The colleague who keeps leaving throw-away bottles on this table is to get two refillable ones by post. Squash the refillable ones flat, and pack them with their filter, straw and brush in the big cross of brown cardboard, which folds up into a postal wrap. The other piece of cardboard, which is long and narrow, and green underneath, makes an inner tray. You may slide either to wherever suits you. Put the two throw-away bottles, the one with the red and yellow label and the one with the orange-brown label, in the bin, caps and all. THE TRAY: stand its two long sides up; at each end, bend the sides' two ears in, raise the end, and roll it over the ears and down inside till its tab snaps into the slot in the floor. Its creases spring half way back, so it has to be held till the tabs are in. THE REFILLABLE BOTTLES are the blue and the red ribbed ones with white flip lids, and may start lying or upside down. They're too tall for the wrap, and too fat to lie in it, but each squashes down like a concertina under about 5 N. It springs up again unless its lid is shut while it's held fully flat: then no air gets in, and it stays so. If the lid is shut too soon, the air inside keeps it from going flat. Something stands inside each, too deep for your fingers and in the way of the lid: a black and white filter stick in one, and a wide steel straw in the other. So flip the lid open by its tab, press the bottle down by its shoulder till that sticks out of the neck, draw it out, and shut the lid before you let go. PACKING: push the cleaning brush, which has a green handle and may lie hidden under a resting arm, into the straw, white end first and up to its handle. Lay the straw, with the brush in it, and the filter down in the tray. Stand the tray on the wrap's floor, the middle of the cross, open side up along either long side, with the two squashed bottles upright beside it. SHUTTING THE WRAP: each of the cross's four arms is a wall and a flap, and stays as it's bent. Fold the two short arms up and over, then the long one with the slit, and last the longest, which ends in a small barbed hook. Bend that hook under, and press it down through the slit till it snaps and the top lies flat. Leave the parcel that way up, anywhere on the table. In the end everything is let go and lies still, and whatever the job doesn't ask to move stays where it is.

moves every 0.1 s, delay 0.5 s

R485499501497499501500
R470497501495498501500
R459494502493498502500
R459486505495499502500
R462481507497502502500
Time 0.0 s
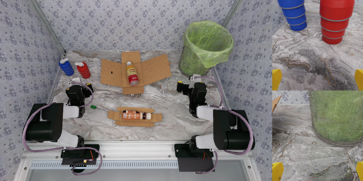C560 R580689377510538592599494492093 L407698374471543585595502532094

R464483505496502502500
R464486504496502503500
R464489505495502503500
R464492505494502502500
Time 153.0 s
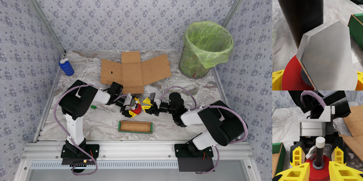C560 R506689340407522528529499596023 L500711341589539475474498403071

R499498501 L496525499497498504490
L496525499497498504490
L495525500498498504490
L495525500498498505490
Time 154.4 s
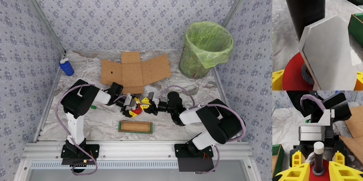C560 R502689341406523527527500596023 L501711341590536475473500404071

R493499503 L495525500498498505490
R490499503 L495525500498498505490
R489498503 L495525500497498505490
R492498503 L495525500498498505490
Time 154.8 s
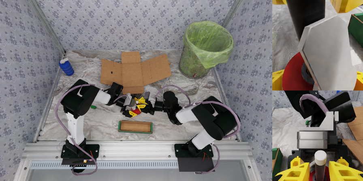C560 R499689342407523527528499596023 L501711341590536475473500404071

R495499502 L495525500498498505490
R498500502 L495525500498498505490
R499500502501501501490 L495525500498498505490
R499500501501501501490 L495525500498498505490
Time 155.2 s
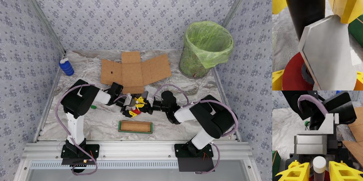C560 R496689342406523527527499596024 L501711341590536475473500404071

R499501502501501501494 L495525500498498505490
L495525500498498505490
L495525500498498505490
L495525500498498505490
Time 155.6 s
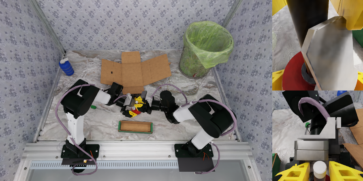C560 R495689342406523526527499596020 L501711341590536475473500404071

R500501499499500499492 L495525500498498505490
R500501499499500499492 L495525500498498505490
R500501499500500499493 L495525500498498505490
R500501499500500499494 L495525500498498505490
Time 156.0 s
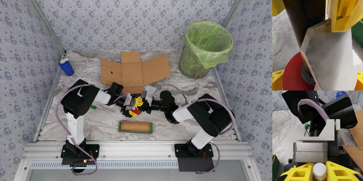C560 R495689343406521528528498596014 L501711341590536475473500404071

R501501499499500499494 L495525500498498505490
L495525499498498505490
L495525500498498505490
L495525500498498505490
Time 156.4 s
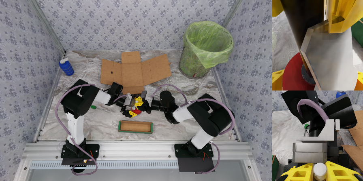C560 R495689343406521528528498596013 L501711341590536475473500404071

L495525499498498505490
L495525500498498505490
L495525500498498505490
L495525499498498505490
L495525500498498505490
L495525500498498505490
L495525500497498505490
R500486499 L495527500497498505490
R500471499 L495529500498498505490
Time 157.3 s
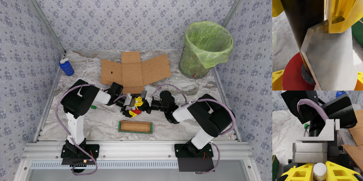C560 R495689343406522528528499596013 L501711341590536475473500404071

R500470500 L495529499498498505490
R499458502502500503490 L494532500498498506490
R496445503504499505490 L493535502498497507490
R495445504506499507490 L492537502498496508490
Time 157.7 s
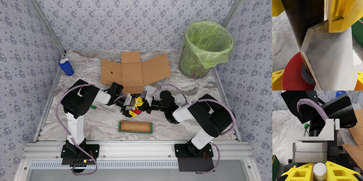C560 R495689343407523528529499596013 L501711341590536475473500404071

R494451504507498508490 L492536504499496508490
R495473503505498506490 L492533503499496508490
R496486501502498504490 L492533502499496508490
R496488501502498504490 L492533502499496508490
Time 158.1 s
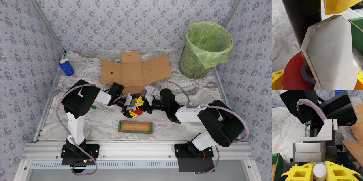C560 R497685342409531528531503595013 L502710339590532472470500405071

R499488496508493504490 L492533502499496508490
R502488491515488505490 L492533502499496508490
R505489486520484505490 L492533502499496508490
R507492483523482505490 L492533502499496508490
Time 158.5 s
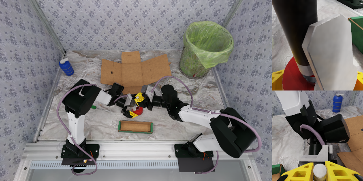C560 R496676343408526530531500595013 L502711339590532472471499404071

R508496479525481504490 L492533502499496508490
R509497477525480504490 L492533502499496508490
R509498476526480504490 L492533502499496508490
R509498476526479504490 L492533502499497508490
